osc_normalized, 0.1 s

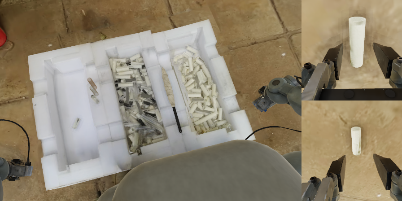R 301 -587 87, 15 -30 -94, 89 45 0, 42. L 237 644 16, 4 17 -99, -96 27 1, 43. Camera 107 37 1185, 27 -6 -96, -23 -97 0

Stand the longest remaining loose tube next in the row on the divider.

[0.000, 0.000, 0.000, 0.000, 0.000, 0.000, 0.14, 0.000, 0.000, 0.000, 0.000, 0.000, 0.000, 0.14]
